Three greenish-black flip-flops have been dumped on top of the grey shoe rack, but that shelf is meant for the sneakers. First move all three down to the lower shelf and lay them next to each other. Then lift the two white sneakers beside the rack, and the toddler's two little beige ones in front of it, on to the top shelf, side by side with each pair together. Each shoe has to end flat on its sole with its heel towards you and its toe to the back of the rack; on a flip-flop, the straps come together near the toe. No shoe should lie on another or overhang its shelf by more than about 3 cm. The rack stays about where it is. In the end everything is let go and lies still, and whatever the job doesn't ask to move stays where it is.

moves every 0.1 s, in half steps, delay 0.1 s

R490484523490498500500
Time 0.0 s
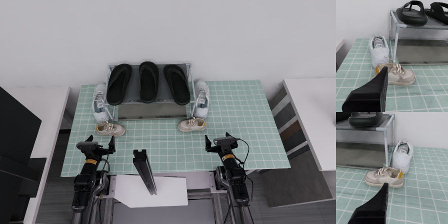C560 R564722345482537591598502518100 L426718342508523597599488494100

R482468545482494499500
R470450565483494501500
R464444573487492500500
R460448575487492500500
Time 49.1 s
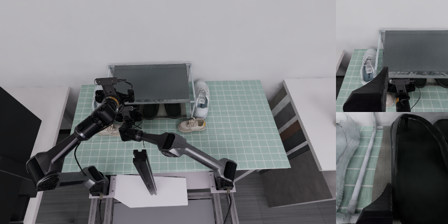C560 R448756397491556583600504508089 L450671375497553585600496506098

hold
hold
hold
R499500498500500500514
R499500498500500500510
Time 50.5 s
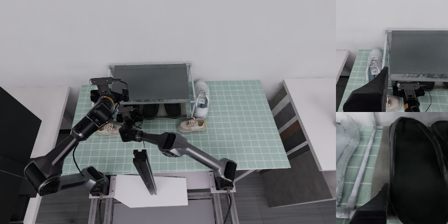C560 R448754395491556583600503509098 L442675378494553585600498509098

R502474465 L454544519501500504492
R506468459 L441552522501498507500
R505474471 L461540516
R522476477500504500500 L461540516500500503486
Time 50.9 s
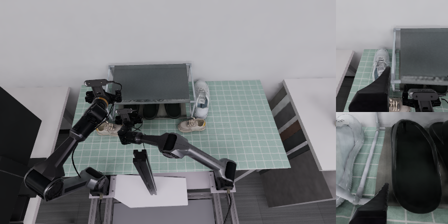C560 R448750390490556582599503510098 L433682382491552585599501511091

R541474480497506497500 L453544518501498504486
R552470481496506498500 L439552520501498504493
R536476487 L462540513
R548482492497506500500 L462538513501500502485
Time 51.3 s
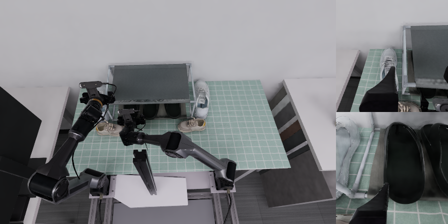C560 R454746387492557582600502508098 L424688384487551585599503513078

R564486497496504498500 L456544515503498503485
R580486500493504498500 L444554517501496504492
R561488505494504499500 L459546513
R563488506494506499495 L460550514498500504485
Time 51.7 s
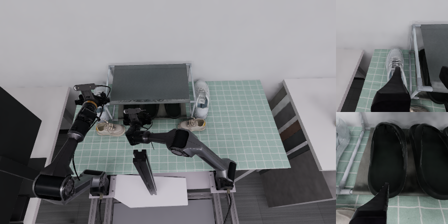C560 R462744385494559580600500507098 L417692386485549586599503515064

R571488502494504499495 L453556515498500504485
R584488502494504499500 L447566517500500503493
R564490503 L462556513
R564490503496504501490 L463552512498500501492
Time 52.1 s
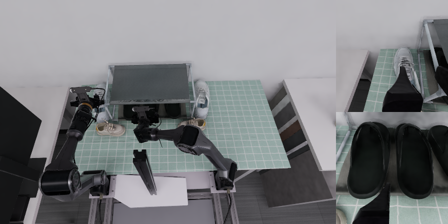C560 R475741386497562578600498505094 L407700388482547586598508516049

R571490499494504499490 L459554513500498500492
R584490499493504498495 L450562514501498502500
R565492501494504499500 L462552510
R564492500496504501490 L469556512
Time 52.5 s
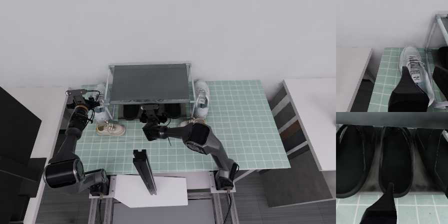C560 R487739385499564577600497504084 L399707390481546587598507518042

R572492496496502501490 L468566518500500503500
R584492496494504499495 L463576522501500502500
R566494499 L468560515
R566494499497504500491 L484562518503500497500
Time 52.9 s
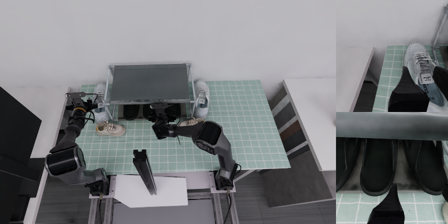C560 R497737385500566575600497503075 L395714393481545587598509517042

R573494495496502498491 L498572522503504497500
R585492494496504498495 L501586527503504497500
R566494496 L502568519
R566496496496502498491 L500540510
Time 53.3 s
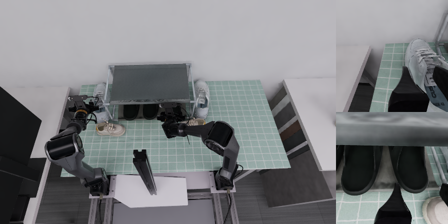C560 R509735384502568574600496501066 L393725397483544588598508515042

R572494494496500498491 L498520501
R585494494495502497495 L500514497
R565496494 L500514497
R565498494496502498490 L502514496
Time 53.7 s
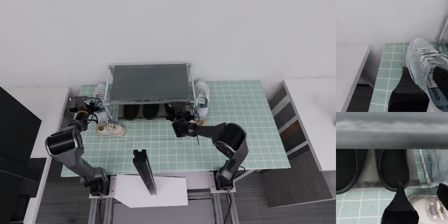C560 R521734384503569572600496500057 L392728398483542589598509515042

R572498491496502498490 L502514496
R585496491496502498495 L502512496
R566498493 L500510497
R565498494497502497494 L502504499
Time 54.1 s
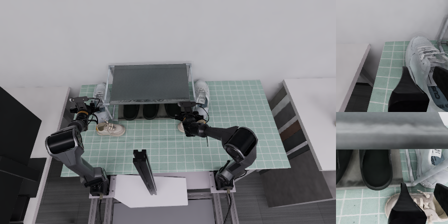C560 R535732383505570571600495498047 L392729398482543588598508516042

R570496495497502497494
R583496495497504497500
R565498494
R564498503499504498500
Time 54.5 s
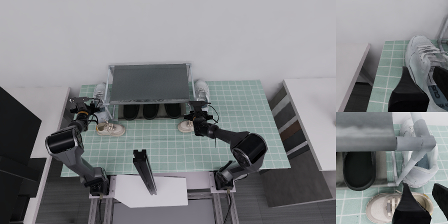C560 R545731382507570571600494497042 L392730398482544588598508516042

R568496512500504497500
R581496517500504497500
R560498514
R547498529499502498500
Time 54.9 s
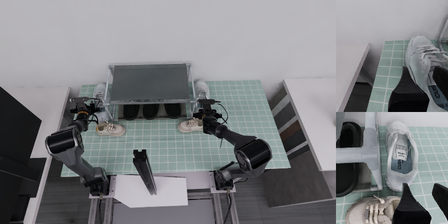C560 R557730384510570571600493493042 L392730398482544588598508516042

R542498549499504498500
R543496563499506498500
R531500552
R515506547
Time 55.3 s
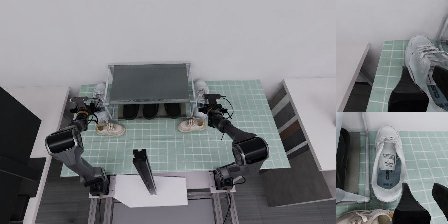C560 R565728391512569571599491491042 L392730398482544588598508516042

R504510546
R499510544500504503500
R497510538
R499508531
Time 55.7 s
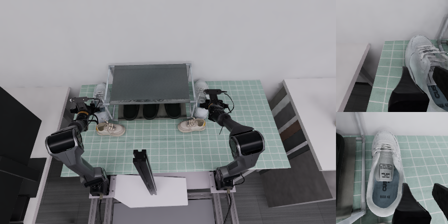C560 R567729399514570570599490490042 L392730398482544588598508516042

R501508527
R500506523
R499508521
R499508521
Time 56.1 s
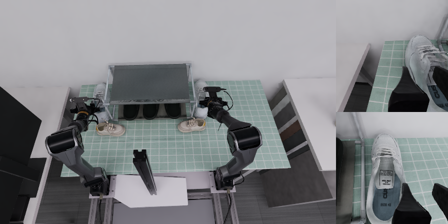C560 R567729403515569571599490489042 L392730398482544588598508516042

R501508520
R500506516
R500506510
R499506506
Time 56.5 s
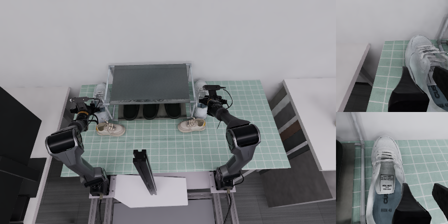C560 R567729406515569571599490489042 L392730398482544588598508516042

R500506503
R500506503
R500506503
R501506502
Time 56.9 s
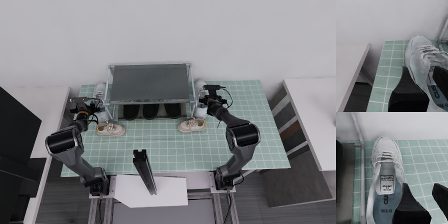C560 R567730406515569570599490489042 L392730398482544588598508516042

R501504502
hold
hold
hold
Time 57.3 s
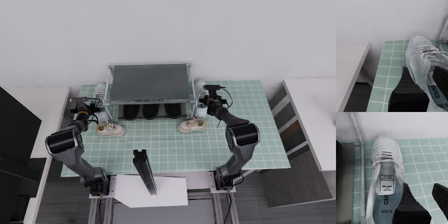C560 R567730406515570570599491489042 L392730398482544588598508516042

hold
L503514507490500498500
L507528512479496496500
L508538517473494496500
L509542518469494497500
L507540518479496496500
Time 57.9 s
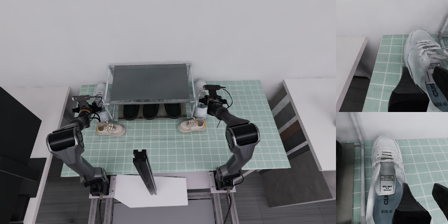C560 R567730406514570570599491489042 L394734399482552583598508517042

L505536516488498497500
L503528513
L501520514
L494510515
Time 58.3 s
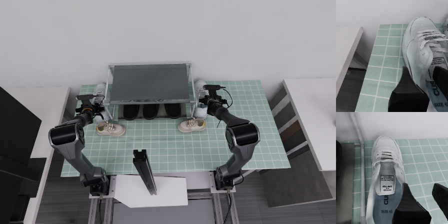C560 R567730406514570570599491489042 L395740400482560578598507518042

L487504513
L489500512504500502460
L492498509503500503460
L491498508501500502473
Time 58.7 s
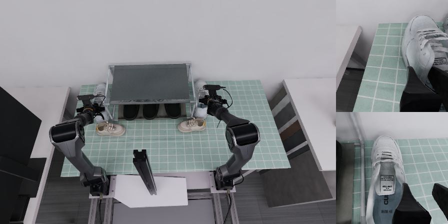C560 R567730406514570570599491489042 L395742401482559578598507517019

L492498506501500502489
L493498508501500502490
L495498507501500502490
L490484510507500502490
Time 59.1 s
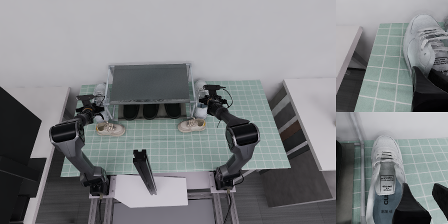C560 R567730406514570570599491489042 L395742401481559578598507518011

L487470513510502502490
L487452518515502503490
L483434524522502505490
L486438521521500504490
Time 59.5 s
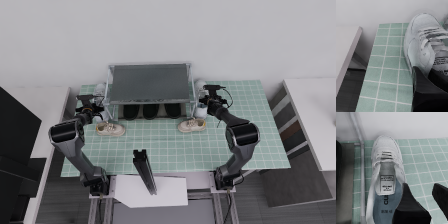C560 R567730406514570570599491489042 L394742401483560578598508516010

L490440523522500502491
L493442521521498501492
L493444521520498502492
L493446521520498502492
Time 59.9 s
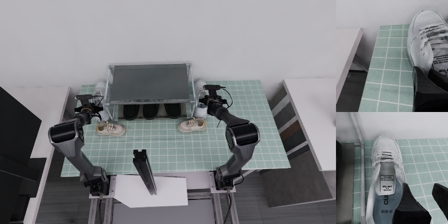C560 R567730406514570570599491489042 L393741402483559579599508515008

L495446519520498502492
L494452518517498502492
L494468512511498501492
L497484505
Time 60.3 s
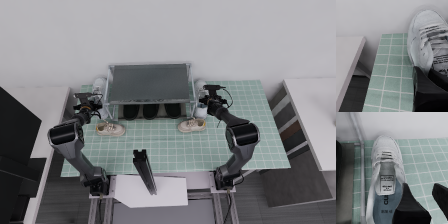C560 R567730406514570570599491489042 L393735404482553583598509516008

hold
hold
hold
L486466486498498504492
L470432473498496510492
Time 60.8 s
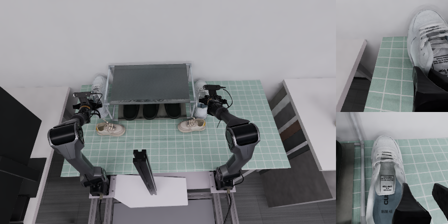C560 R567730406514570570599491489042 L392733404482552584598509516008

L467398468497496515492
L473382470495498519492
L495376481491500520492
L511376488489502519492
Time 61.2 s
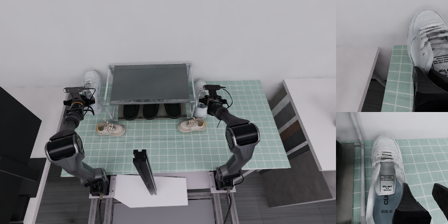C560 R567730406514570570599491489042 L387715400475549584597515520008

L530380496488502517492
L543384499488502517492
L569402503486504511492
L591418504485508510492
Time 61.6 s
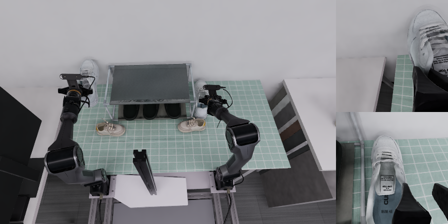C560 R567730406514570570599491489042 L391696401473549583596523518008

L595450503485508507492
L587476502485508504492
L579490503485506504492
L551502503487504506492
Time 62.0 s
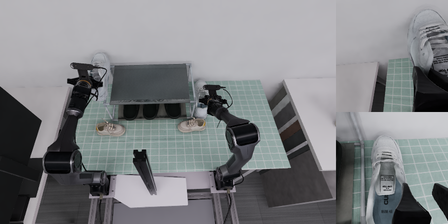C560 R567730406514570570599491489042 L409682403478552582596525511008

L553510506488504507492
L560514508488504507492
L574512510488504507492
L553510509489502509492
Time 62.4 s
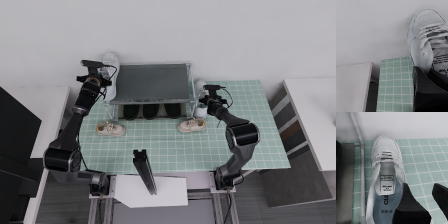C560 R567730406514570570599491489042 L419681403481555581597525506008

L553512509491502508492
L560514508489504509492
L573514508489504509492
L552514507492502509492
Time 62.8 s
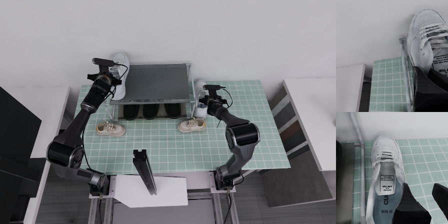C560 R567730406514570570599491489042 L433681405485558580597524501008

L552514507493502511492
L557514508493502511492
L570514508493502511492
L551514506494500512492
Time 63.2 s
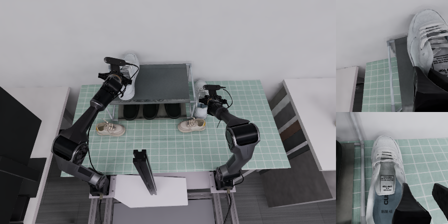C560 R567730406514570570599491489042 L445682406488559579597524497008

L551516506494500512492
L556516506494500512492
L569518509496502514492
L551516506497500512492
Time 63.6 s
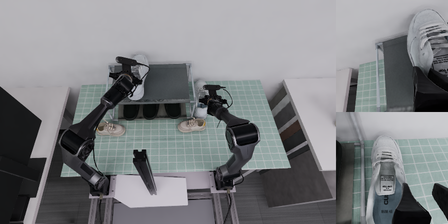C560 R567730406514570570599491489042 L454682407490561579597524494008

L549518504497500512492
L552520504497498512492
L555520505498500514492
L549518504500500513492
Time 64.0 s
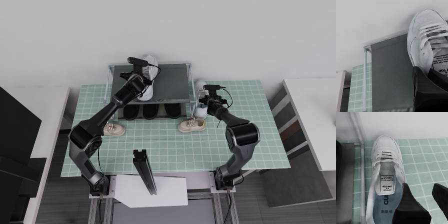C560 R567730406514570570599491489042 L468685408492561579597524491008

L535524505500498513492
L521526507500496513492
L512526508500496513492
L508524507500496513492
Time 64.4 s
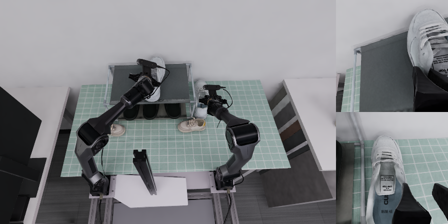C560 R567730406514570570599491489042 L476688408493562579596524489008

L505518506500496513492
L502514506500498513492
L498514507502498512492
L492518506502496512492
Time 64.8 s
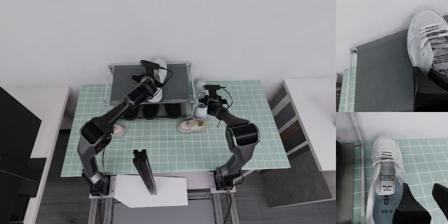C560 R567730406514570570599491489042 L478690409493562578596525489008

L492522506502496512492
L492524506501498514492
L491522505501498514492
L491516505500498513492
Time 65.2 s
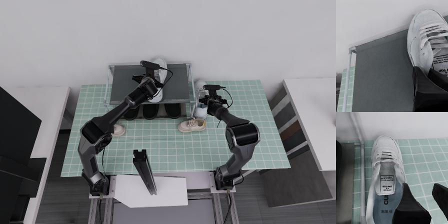C560 R567730406514570570599491489042 L479691410493561579597524490008

L490512503500498513492
L490512503500498513492
L490512503500498513492
L491510502499498511492
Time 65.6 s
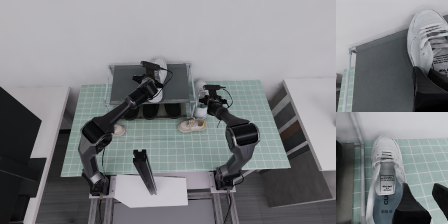C560 R567730406514570570599491489042 L478692410492561579596525490008

L492508499499498508492
L495504497499498506492
L496502498
L496504498
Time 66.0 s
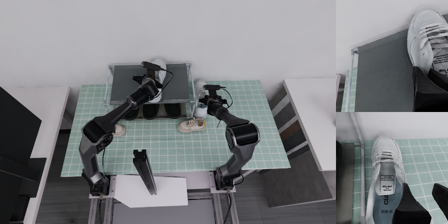C560 R567730406514570570599491489042 L478693410490560579595529490008

L496504498
L499504498
L499504498
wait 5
L499502498498500501524
L499502498498500501524
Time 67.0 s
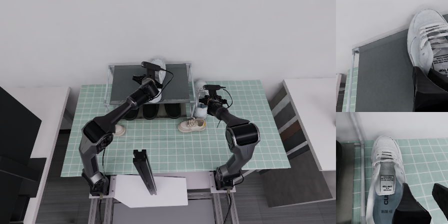C560 R567730406514570570599491489042 L478693410489560579595529491011

L499504498498500501518
L500506497
L500504497
L502504499
